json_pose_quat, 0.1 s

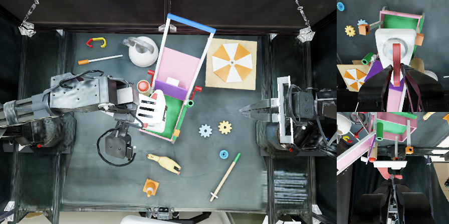R 57 -197 336, -1 85 -52, -100 -2 -1, 0. L 57 52 299, -10 -23 -97, 18 95 -25, 10. Camera 11 3 855, 8 -1 -100, 1 -100 2
{"right": {"position": [0.057, -0.197, 0.336], "rotation": [0.345, -0.624, 0.609, 0.347], "gripper": 0.000}, "left": {"position": [0.057, 0.052, 0.299], "rotation": [0.041, -0.094, -0.987, 0.121], "gripper": 0.010}}

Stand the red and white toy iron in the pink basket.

{"right": {"position": [0.057, -0.191, 0.336], "rotation": [0.336, -0.616, 0.617, 0.356]}, "left": {"position": [0.049, 0.024, 0.257], "rotation": [0.048, -0.156, -0.984, 0.072], "gripper": 0.000}}
